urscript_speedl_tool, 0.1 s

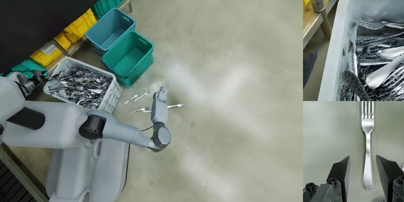R 97 1237 358, 11 95 28, 90 2 -43, 31. L -796 991 494, 24 60 76, 96 -1 -29, 101. Camera 1365, 0 97 25, 100 0 0

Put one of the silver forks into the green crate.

speedl(in_tool([-0.018, 0.029, 0.021, -0.09, -0.05, 0.07]), a=5) # right
rq_move(180) # right
speedl(in_tool([0.000, 0.000, 0.000, 0.00, 0.00, 0.00]), a=5) # left
rq_move(0) # left
